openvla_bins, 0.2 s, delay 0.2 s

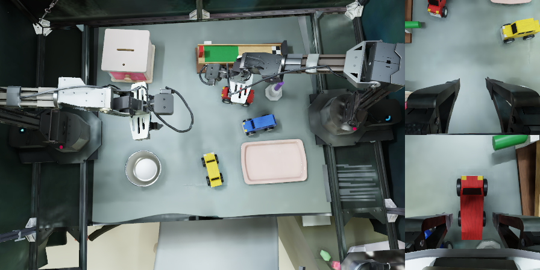R 126 -150 994, 1 18 98, 17 -97 17, 57. L -127 -50 859, 42 14 89, 6 98 -18, 37. Camera 1029, 0 -18 -98

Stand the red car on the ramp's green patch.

128 128 131 128 128 128 250 128 128 128 128 128 128 163
